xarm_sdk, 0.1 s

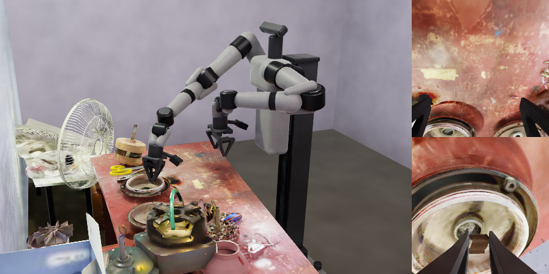R 559 124 63, 18 14 -97, 59 78 22, 20. L 307 193 177, 0 3 -100, -1 100 3, 89. Camera 912 1700 821, -32 -88 -34, -94 34 0
right.set_servo_cartesian([559.0, 124.0, 63.4, 167.4, 3.5, 142.1])
right.set_gripper_position(186)
left.set_servo_cartesian([307.0, 193.4, 176.9, 178.5, -0.1, -179.3])
left.set_gripper_position(843)

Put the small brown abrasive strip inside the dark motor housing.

right.set_servo_cartesian([555.4, 130.1, 56.5, 166.7, 3.0, 143.0])
right.set_gripper_position(149)
